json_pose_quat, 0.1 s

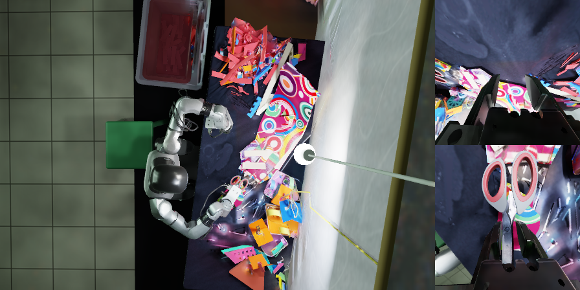R 300 -65 57, 14 31 -94, 89 -46 -2, 23. L 237 260 115, 20 -5 -98, -6 100 -6, 44. Camera 258 211 2006, -3 -2 -100, 99 16 -3
{"right": {"position": [0.300, -0.065, 0.057], "rotation": [0.099, -0.843, -0.508, -0.144], "gripper": 0.023}, "left": {"position": [0.237, 0.260, 0.115], "rotation": [0.101, -0.035, 0.994, -0.027], "gripper": 0.044}}

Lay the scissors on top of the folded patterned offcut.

{"right": {"position": [0.317, -0.081, 0.040], "rotation": [0.092, -0.858, -0.481, -0.152], "gripper": 0.000}, "left": {"position": [0.237, 0.260, 0.116], "rotation": [0.102, -0.035, 0.994, -0.027], "gripper": 0.045}}
